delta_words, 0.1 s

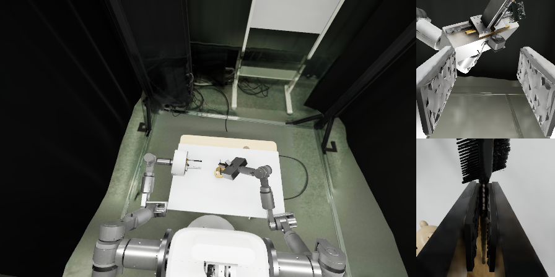R 100 1199 446, -63 66 41, 65 17 74, 4. L -44 1135 425, 100 0 -8, 8 1 100, 42. Camera 1320, 1 88 48, 100 -1 0

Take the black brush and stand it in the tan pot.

R close 4 L right 2 down 1 near 2 tipaway 0 close 1
